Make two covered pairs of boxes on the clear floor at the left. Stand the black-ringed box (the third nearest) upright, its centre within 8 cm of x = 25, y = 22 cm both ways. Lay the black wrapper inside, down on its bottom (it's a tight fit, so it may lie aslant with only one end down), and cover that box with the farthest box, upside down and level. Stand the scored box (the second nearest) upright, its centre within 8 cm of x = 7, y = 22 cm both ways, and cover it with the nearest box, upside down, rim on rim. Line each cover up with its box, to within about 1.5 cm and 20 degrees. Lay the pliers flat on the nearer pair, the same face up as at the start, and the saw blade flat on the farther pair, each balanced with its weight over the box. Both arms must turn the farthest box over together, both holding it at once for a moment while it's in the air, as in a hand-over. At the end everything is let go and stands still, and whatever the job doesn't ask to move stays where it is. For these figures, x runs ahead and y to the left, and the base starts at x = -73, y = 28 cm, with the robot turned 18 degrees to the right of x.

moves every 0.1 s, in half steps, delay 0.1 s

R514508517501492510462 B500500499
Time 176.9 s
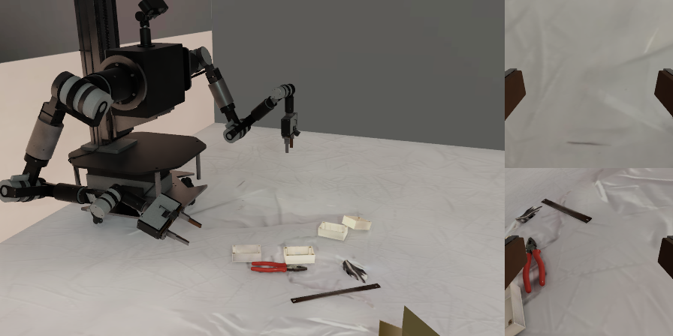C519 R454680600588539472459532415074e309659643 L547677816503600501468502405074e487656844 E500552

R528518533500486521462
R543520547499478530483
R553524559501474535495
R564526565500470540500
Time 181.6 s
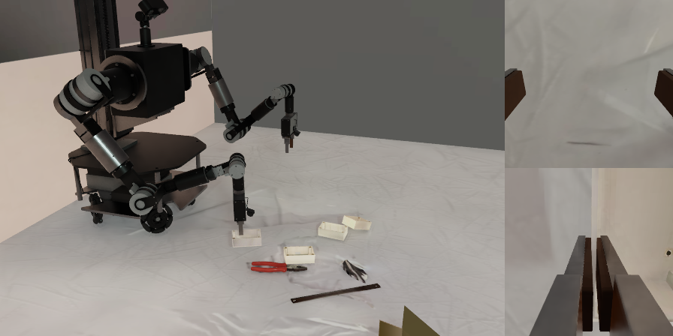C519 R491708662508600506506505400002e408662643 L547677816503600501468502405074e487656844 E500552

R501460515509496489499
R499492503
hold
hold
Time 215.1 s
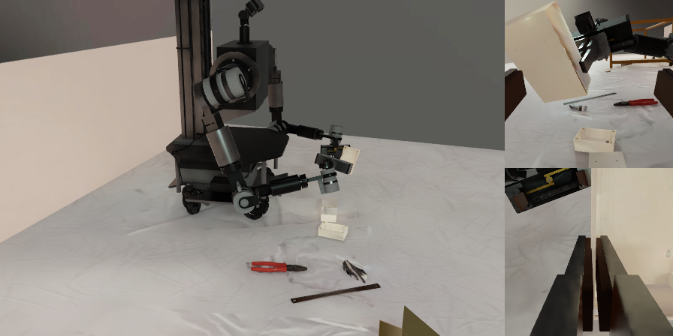C519 R596666747533518593591519464002e492672664 L599663774484472405401503515074e541670890 E500552

R486458543550490472499 L523430516464506515500
R486458543550490472499 L511446494476504511500
R490458543548492473500 L504462475489502504500
R491460538540492476499 L499480482
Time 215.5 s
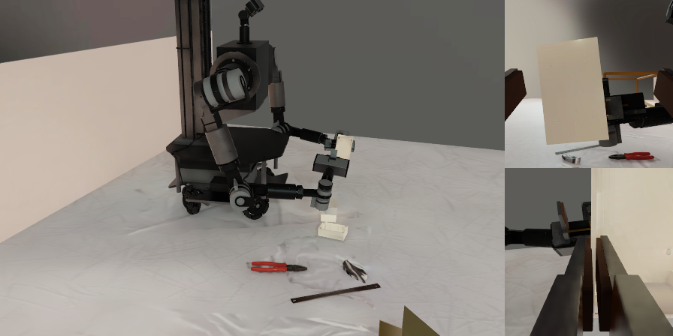C519 R592657756525477594597509476002e490672678 L601651774484454412402499518074e543670882 E500552

R492464532535492481499 L499494496
R494474523528494485499
R497480519520496488499
R500488510511498494499
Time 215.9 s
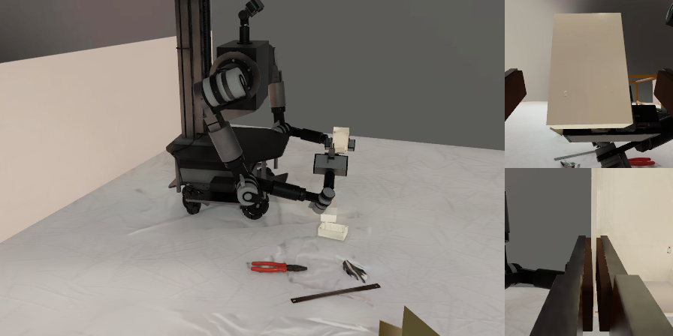C519 R590651761516455588598501482002e496669687 L601651773484454413402499519074e543670880 E500552

R501496504
hold
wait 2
L497488484
L494476469502498500500
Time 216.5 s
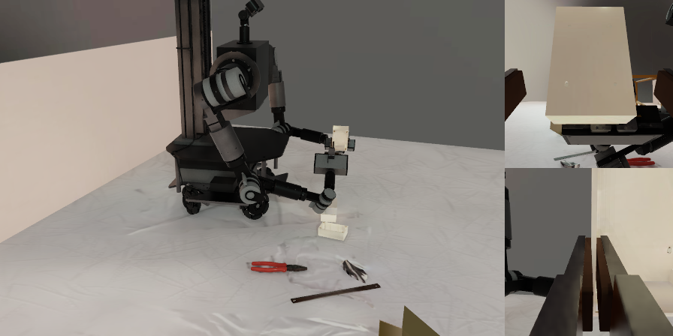C519 R591650761516454587598501482002e497668688 L601650772484454413402499518074e543670879 E500552

L489468453
L485464444
L489470449
L492476459
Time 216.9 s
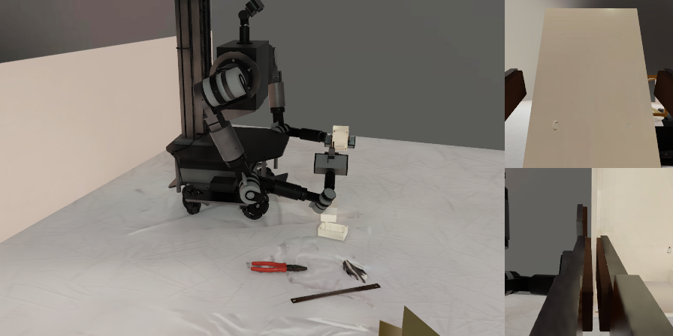C519 R591650761516454587598500482002e497668688 L599643761485455412402499518074e542670875 E500552

L495482471
L494488479
L498494488
L499496496
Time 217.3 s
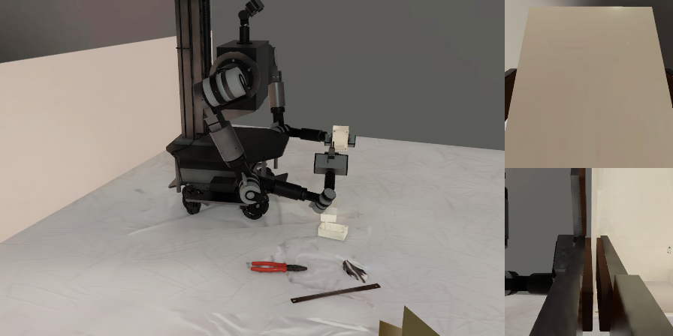C519 R591650761516454587598500482002e497668688 L598641757485455412402499518074e543669872 E500552

hold
hold
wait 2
L500500500502500500478
L500500500502500500478
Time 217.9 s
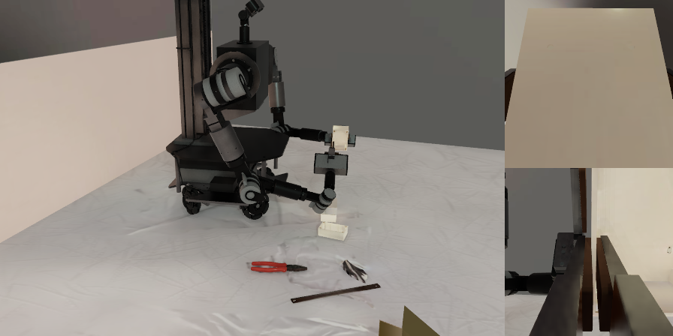C519 R591650761516454587598501482002e497668688 L598640756484455412402499518067e543669872 E500552

L500500500500500500485
L500500500500500500485
L500500500500500500485
hold
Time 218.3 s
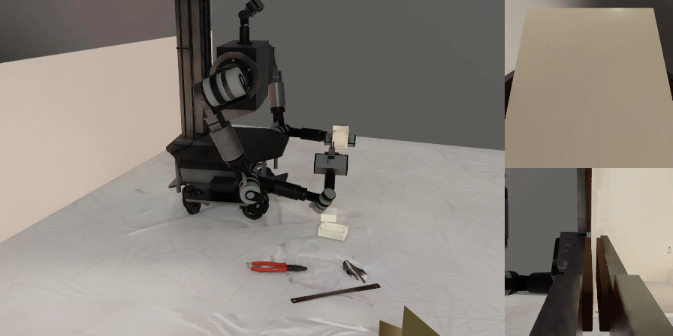C519 R591650762516454587598500482002e497668688 L598640756484455412402499518067e543669872 E500552

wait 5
R500500500500500500535
R500500500500500500535
R500500500500500500517
hold
hold
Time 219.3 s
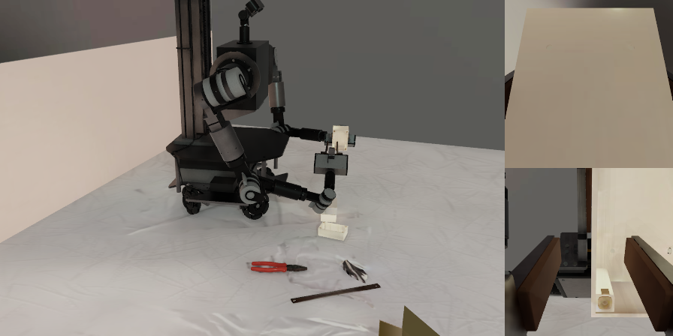C519 R591650761516454587598500482036e497669687 L598641756484455412402499518067e543669872 E500552

hold
R497510482
R493520465
R493532442497504505500
R490540427495506507500
R493552420486514525500 L509514504510500498490
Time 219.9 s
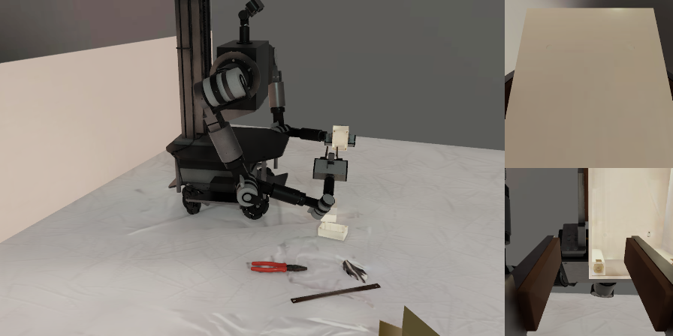C519 R589657750519456588598503480036e491671682 L598641757485455412402499518067e544669874 E500552

R499558419479522540500 L516528509520500496490e526494544
R498554431476524545500 L523542514531500494490e539490560
R500546445476524545500 L528552517537500493490
R500540455476524545500 L533562522545500490490
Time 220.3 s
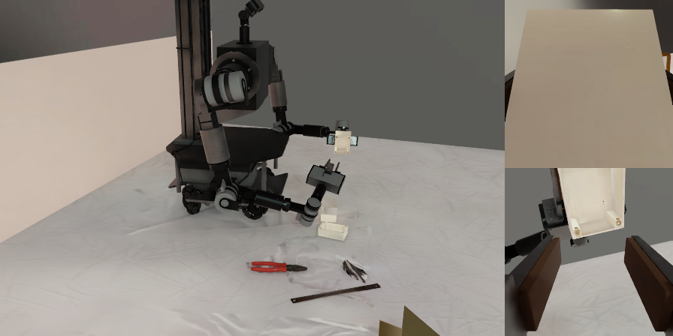C519 R590668736545482587587529461036e474673674 L603649759484476404401499517067e551667883 E500552

R503538461474526545500 L537570526551500489490
R503536463474526545500 L540572527551502489490
R501534463476524545500 L542572527551502491490
R503536461476524545500 L542572527553500490490e567454530
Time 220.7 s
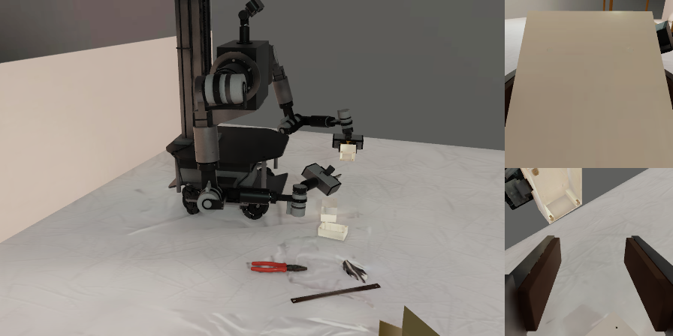C519 R591676727562518577563548439036e463674667 L611666764483515403402499517067e565659896 E500552

R505536460474524545500 L542572527553500488490e562456515
R505532460474526545500 L541568525549500489490
R509530460473526544500 L539566525549500489490
R509532460475526543500 L535556522543502490490
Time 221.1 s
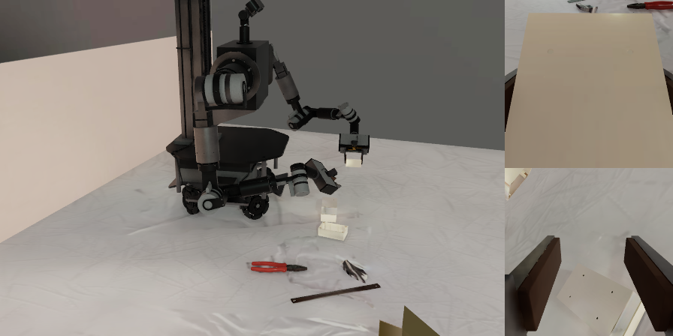C519 R592685719561554558531551420036e468674667 L619681770485552416401499517067e578649898 E500552

R509530460475526543500 L530546519535502492490
R509530462476524545500 L525534514528500495490
R510530464476526545500 L518526509522500496490
R510532464476526545500 L509514504509500496490e501502484
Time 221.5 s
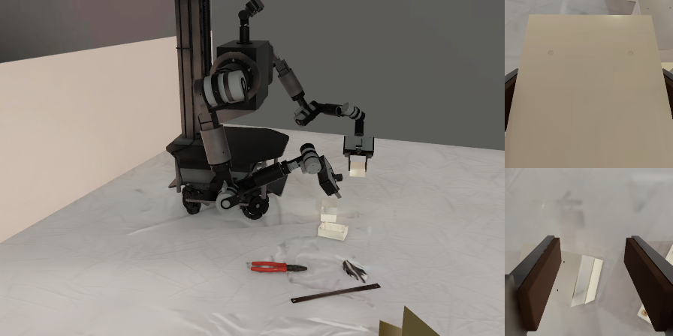C519 R592694709545583533497539408036e485672674 L625690773487570430402500518067e585644895 E500552

R510534464476524545500 Le492510489
R510538464475524543500
R508542466476524543500
R507546470479522539500
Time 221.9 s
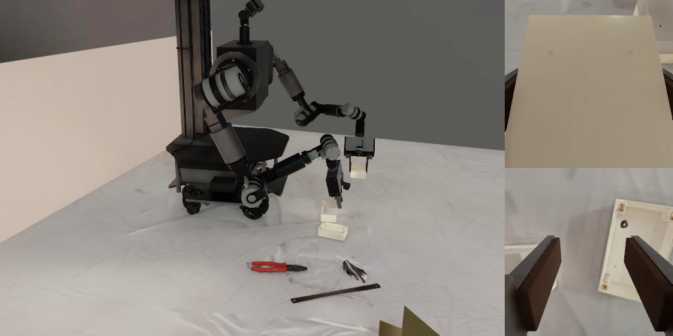C519 R593703701517598510469515406036e504668679 L625690773488571430402500518067e585644894 E500552

R507546474482518534500
R503548483488512523500
R502548491494506511500e516494489
R499530496e506500487
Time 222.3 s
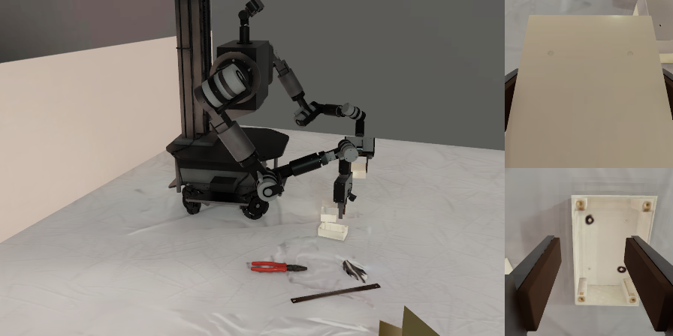C519 R594714698500600500459500409036e515664680 L625690774488571430402500517067e585644894 E500552

R502506498
hold
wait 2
R503522514
R505544530
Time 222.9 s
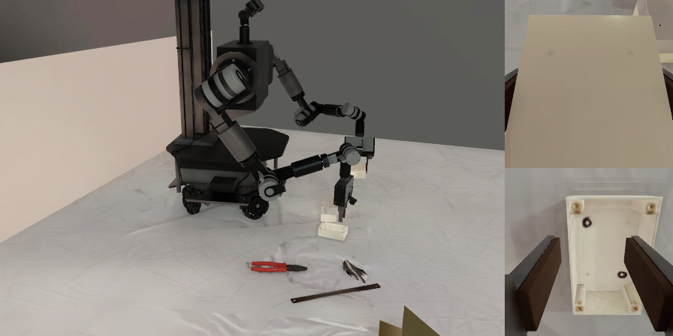C519 R595717698500600500459500409036e515664679 L625690774488571430402500517067e585644894 E500552

R502550524500498500500
R500548510
R498536502
R498524500
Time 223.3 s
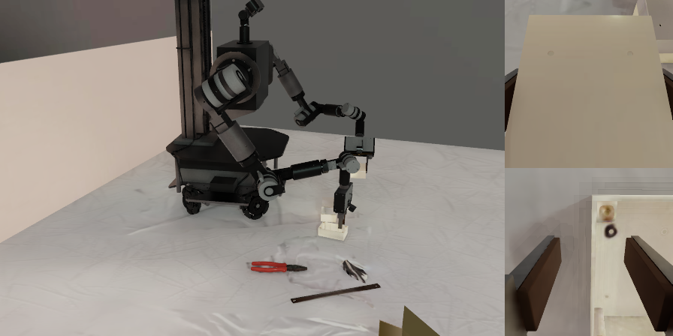C519 R595726702500600500459500409036e514664681 L625690774488571430402500517067e585644894 E500552

R500512500e502500489
Re504500489
hold
hold
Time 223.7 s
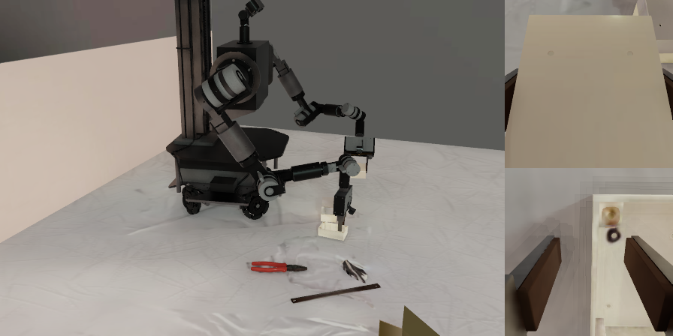C519 R595728702500600500460500409036e514664680 L625690774488571430402500517067e585644894 E500552

hold
R500498500500500500465
R500498500500500500465
R500500500500500500486
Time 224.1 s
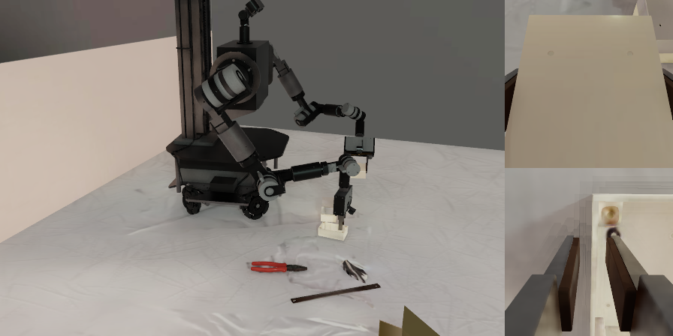C519 R595728702500600500460500409002e514664680 L625690774488571430402500517067e585644894 E500552

hold
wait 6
R500474500
R500450500
R505426507500490500499
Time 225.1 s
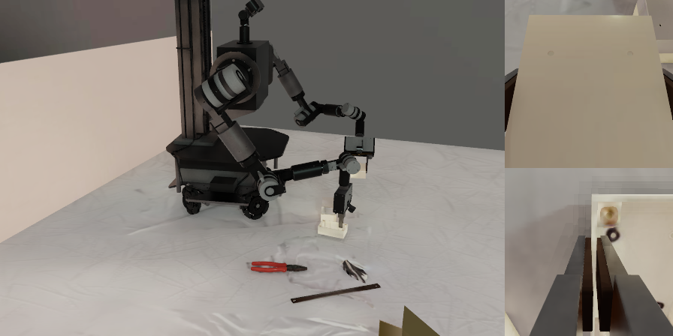C519 R595722702500600499460499409002e516663680 L625690774488571430402500517067e585644894 E500552

R509408515500478500499
R515414524500468498499
R518428529500462498499
R511460516500478500499
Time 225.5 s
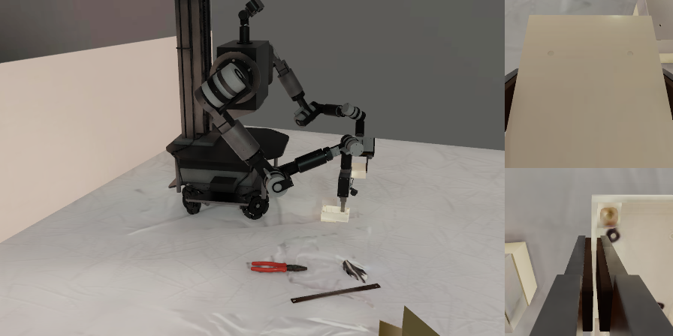C519 R597705706500600499481499402002e522661680 L625690774488571430402500518067e585644894 E500552

R505490503e510496490
Re502500489
hold
hold
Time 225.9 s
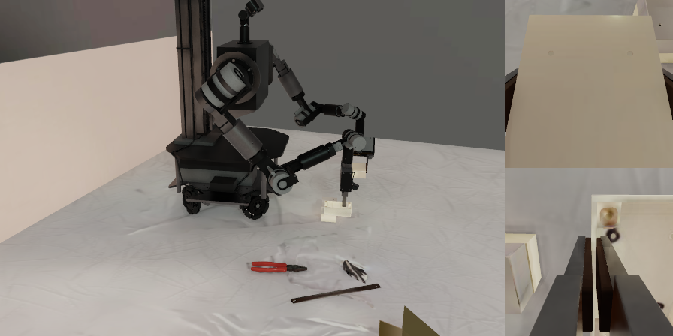C519 R597704707500600499483499401002e525659679 L625690774488571430402500517067e585644894 E500552

hold
R504500511502482500499
R510500523502466500499
R516498534500452500499
R520498541500442500499
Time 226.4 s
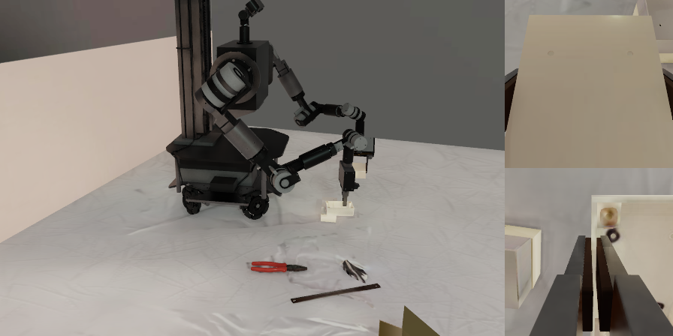C519 R599704711500600500507500400002e528657679 L625690774488571430402500517067e585644894 E500552

R522498545500436498499
R523498549500432498499
R524498551498430500499
R524498551498430500499e545466502
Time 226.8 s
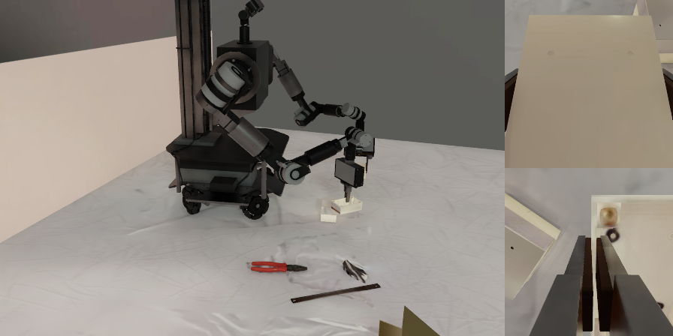C519 R604704722500600500556500417002e535652679 L625690774488571430402500517067e585644894 E500552

R523502549500430500499e543466502
R525506546500430500499
R525520548500432500499
R523534549500432500499
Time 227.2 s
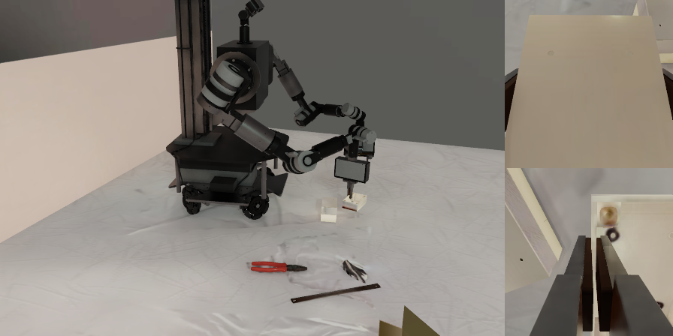C519 R609706733500600500590500457002e542646682 L625690774488571430402500517067e585644894 E500552

R514560534500452500499
R508580521500472500499
R501572508498486500499
R498554502
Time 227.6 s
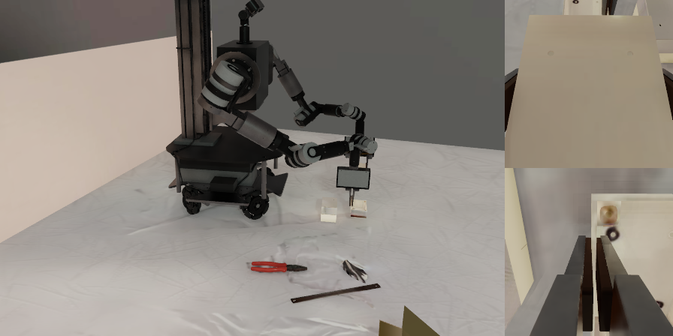C519 R612720738501600500598499482002e544643687 L625690774488571430402500517067e585644894 E500552

R498536500
R498522500
R500516500
R500510500
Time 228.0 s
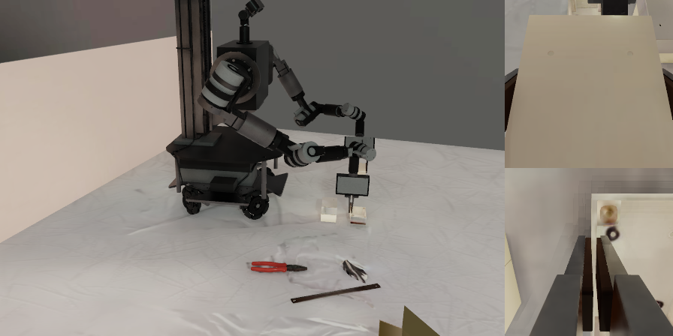C519 R611726738500600500598500482002e543643689 L625690774488571430402500517067e585644894 E500552

R500504498
hold
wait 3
R500500500500500500540
R500500500500500500540
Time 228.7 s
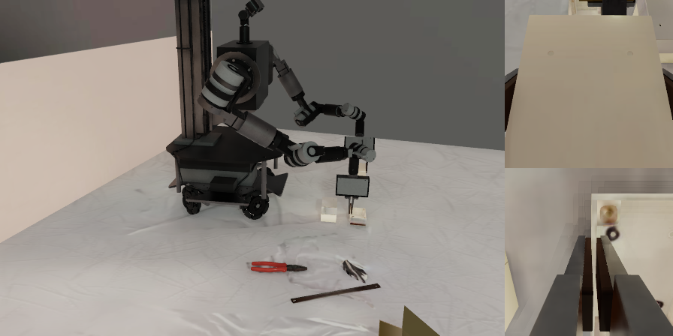C519 R611727738500600500598500482020e543643689 L625690774488571430402500517067e585644894 E500552

R500500500500500500540
R500500500500500500524
R500500500500500500510
hold
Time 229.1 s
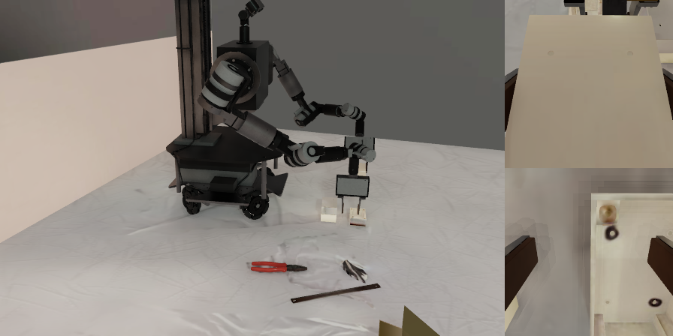C519 R611727738500600500598500482064e543643689 L625690774488571430402500517067e585644894 E500552

hold
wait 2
R500480500
R500458500
R502432498
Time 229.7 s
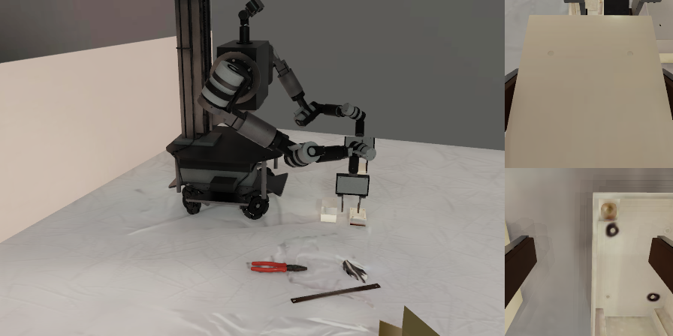C519 R611723738500600499598500482064e544643687 L625690774488571430402500517067e585644894 E500552

R501414496
R495416460502492500500
R487422427502486500500
R481458398500480498500
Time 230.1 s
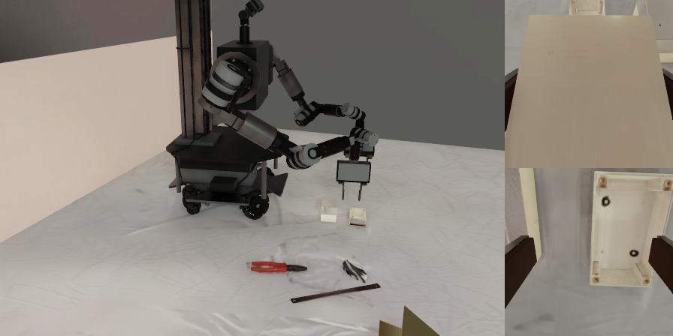C519 R609705730500600500599500488064e544645677 L625690774488571430402500517067e585644894 E500552

R478488382500476498500
R475500374500476500500
R475502374500476500500
R475502374498478500500
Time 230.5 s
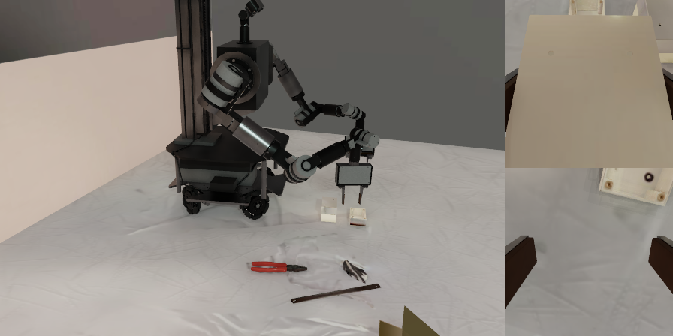C519 R604703705500600500600499507064e539650656 L625690774488571430402500517067e585644894 E500552

R475502374498478500500
R475502374500476500500
R473500375500476500500
R473500375500476500500
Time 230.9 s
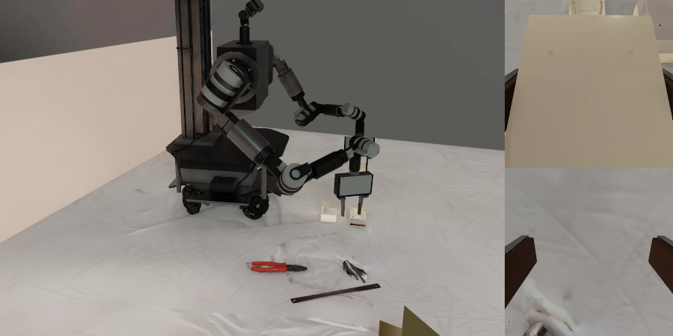C519 R598703678500600500597500526064e530651634 L625690774488571430402500517067e585644894 E500552

R475502374500476500500
R475502372498478500500
R473502373498478500500
R473510377500476500500
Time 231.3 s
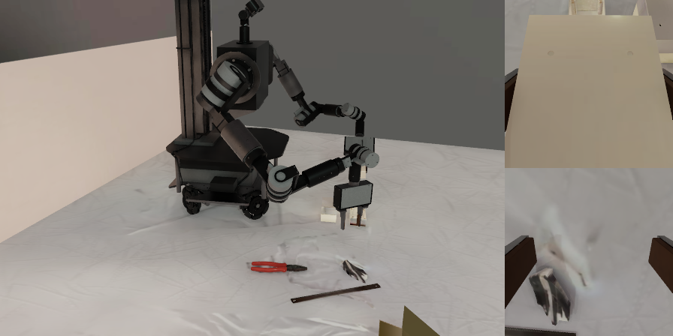C519 R593704652500600500590500544064e520648616 L625690774488571430402500517067e585644894 E500552

R474518381500476500500
R478536402500482500500
R482552424500488500500
R488554457500494500500
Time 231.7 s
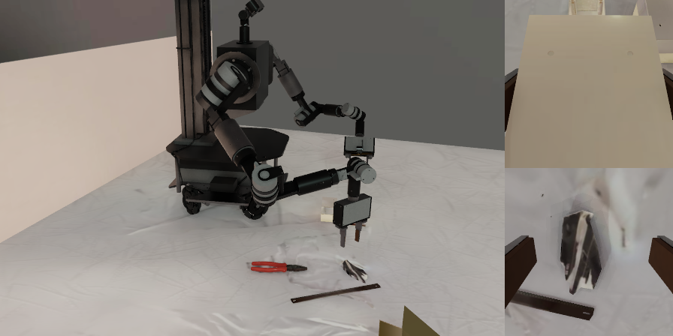C519 R589711631501600500582499557064e510646605 L625690774488571430402500517067e585644894 E500552

R493552483
R497530496
R498508500
hold
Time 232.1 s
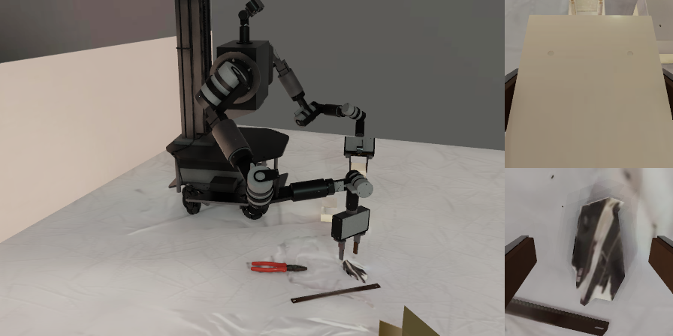C519 R588718628501600501582499557064e507647604 L625690773488571430402500518067e585644893 E500552

hold
R506526501498504500500
R513550502498508502500
R507552505500506502500
R503548504
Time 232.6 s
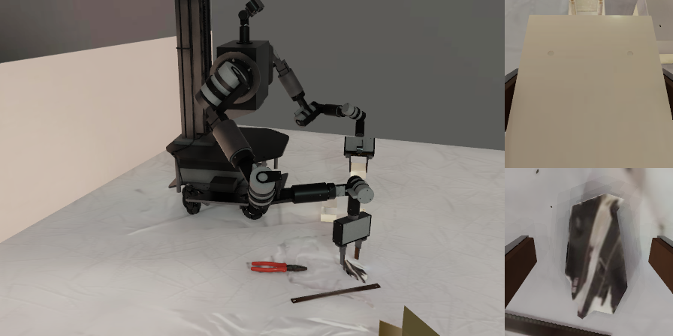C519 R590725629500600500584500554064e508648607 L625690773488571430402500518067e585644893 E500552

R500536500
R500524500
R500510500
hold
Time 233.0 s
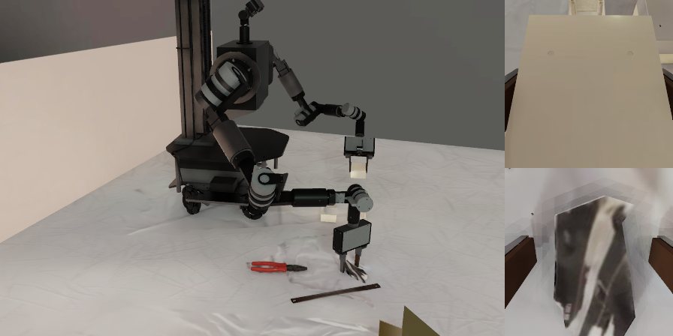C519 R590731629500600500584500554064e508650609 L625690773488571430402500518067e585644894 E500552

hold
hold
R500500500500502500463
R500500500500502500463
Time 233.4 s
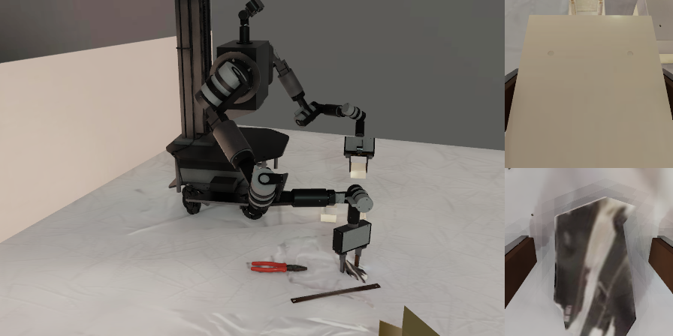C519 R590731629500600500585500553044e508650609 L625690773488571430402500518067e585644894 E500552

R500500502500500500484
R500500500500500500494
R500500500500500500495
R500500500500500500495
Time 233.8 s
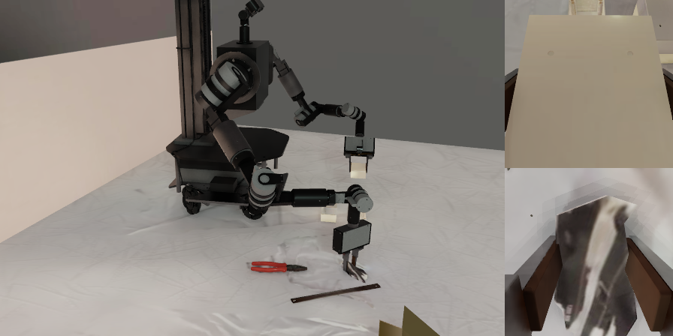C519 R590731629500600500585500553032e509649608 L625690773488571430402500518067e585644894 E500552

R500500500500500500505
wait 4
R500480500
R500460500
R502438502
R503424506
R506418513502504500500
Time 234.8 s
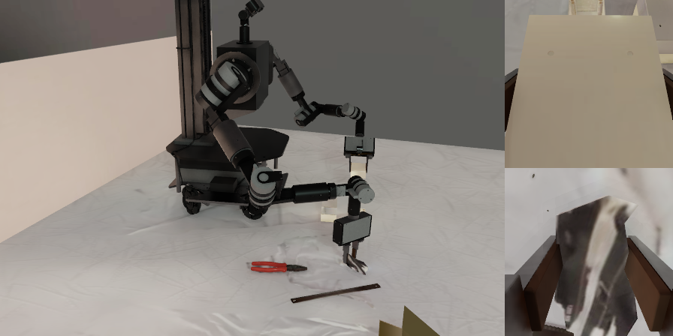C519 R589719630500600500585500553032e510647606 L625690773488571430402500518067e585644894 E500552

R508416521504506499500
R508426521
R510438519502504500500
R506466511
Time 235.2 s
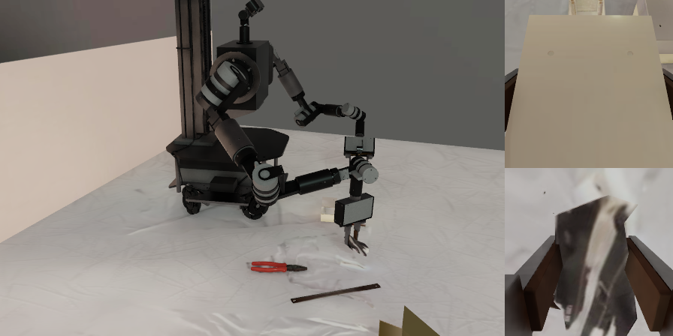C519 R590703634499600502586500550032e513644605 L625690773488571430402500518067e585644894 E500552

R503492504
hold
hold
R509498529504506499500
R517498558506510501500
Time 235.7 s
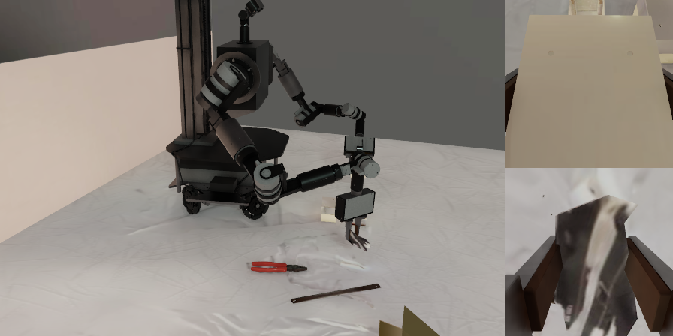C519 R592702637500600503588498548032e516645607 L625690773488571430402500518067e585644894 E500552

R522498585511514502500
R528498605513520502500
R532498618515522503500
R534498626515522503500
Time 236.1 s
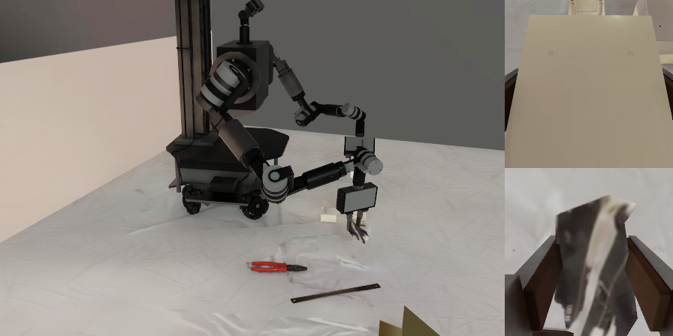C519 R597702658499599512594497535032e522648618 L625690773488571430402500518067e585644893 E500552

R534496628514522501500
R534496626514522501500
R534498626515522503500
R532498628515522503500
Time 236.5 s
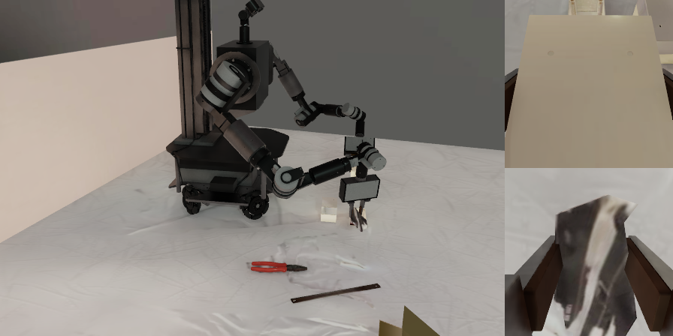C519 R605701684500597523598496517032e530651635 L625690773488571430402500518067e585644893 E500552

R532496628515524503500
R534496626515524503500
R534496626515522503500
R532496626515522503500
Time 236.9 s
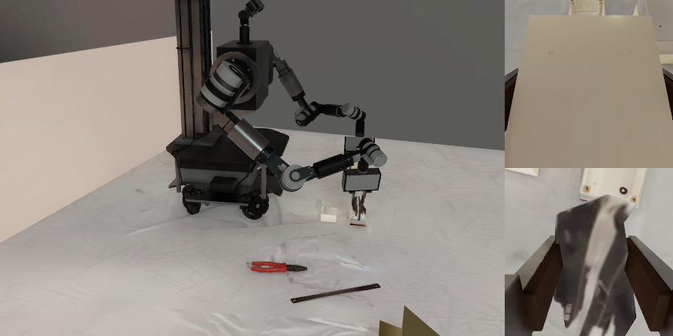C519 R612701711503594534600497498032e536651652 L625690773488571430402500518067e585644893 E500552

R532502626515522503500
R531506624514522501500
R520540586511516502500
R509574549507508503500
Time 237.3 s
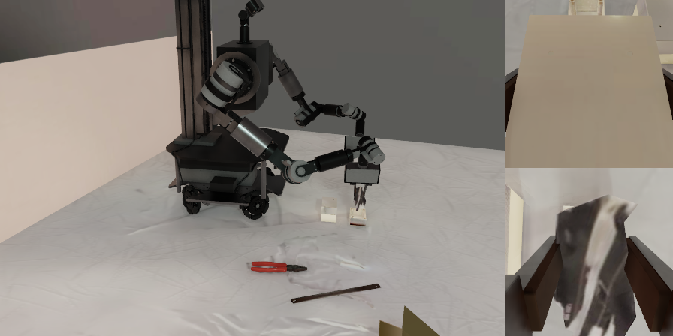C519 R619704735508590542598499483032e538651667 L625690773488571430402500518067e585644893 E500552

R502572520
R497560505
R497540496
R497524492
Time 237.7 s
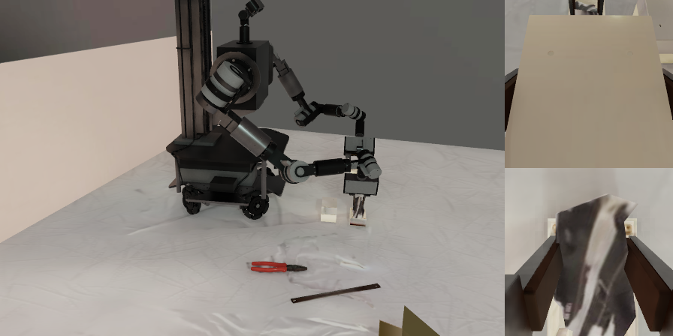C519 R619717738508590543598500481032e537652671 L625690773488571430402500518067e585644894 E500552

R499516492
R499510494
R497504496
hold
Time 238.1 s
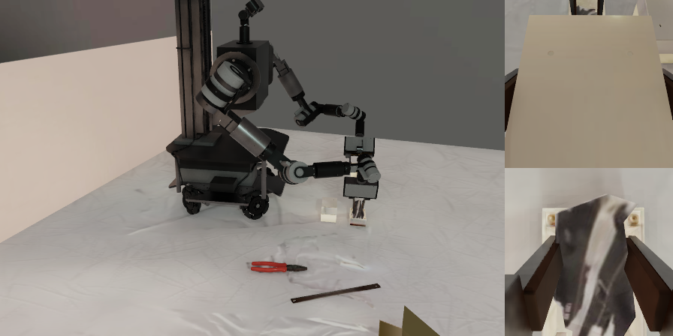C519 R619719736508590543598500481032e536652671 L625690773488571430402500518067e585644894 E500552

hold
hold
hold
R500500500500500498516
R500500500500500500516
